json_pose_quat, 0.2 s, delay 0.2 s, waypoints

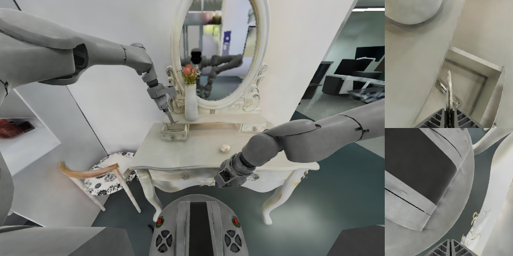R 180 -91 -41, 20 25 -95, 81 51 31, 0. L 504 161 126, 12 -26 -96, -92 -40 0, 6. Base. Camera -119 27 478, 84 0 -55, 0 -100 -1
{"right": {"position": [0.180, -0.091, -0.041], "rotation": [0.030, 0.470, 0.867, 0.161], "gripper": 0.000}, "left": {"position": [0.504, 0.161, 0.126], "rotation": [0.079, 0.827, -0.542, 0.123], "gripper": 0.006}, "base": [0.000, 0.000, 0.000]}

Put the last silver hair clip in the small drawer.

{"right": {"rotation": [0.035, 0.469, 0.867, 0.165]}, "left": {"position": [0.505, 0.160, 0.108], "rotation": [0.080, 0.828, -0.542, 0.121], "gripper": 0.000}}
